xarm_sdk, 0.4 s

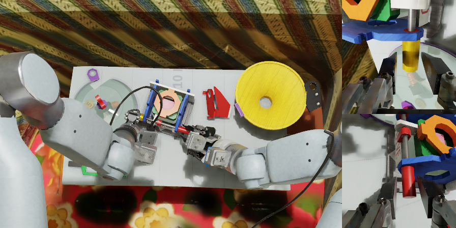R 412 -22 68, 44 59 -67, 89 -21 39, 27. L 449 124 69, 58 -6 -81, -79 20 -58, 31. Camera 117 -5 1316, 27 2 -96, 7 -100 0
right.set_servo_cartesian([412.2, -22.0, 68.0, 149.6, -38.7, 96.7])
right.set_gripper_position(230)
left.set_servo_cartesian([448.8, 123.9, 69.4, -144.3, 4.0, -101.1])
left.set_gripper_position(261)

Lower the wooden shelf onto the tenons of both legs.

right.set_servo_cartesian([393.8, -59.1, 95.2, 151.5, -37.5, 96.9])
right.set_gripper_position(236)
left.set_servo_cartesian([424.3, 128.2, 98.4, -143.4, 4.2, -104.0])
left.set_gripper_position(306)
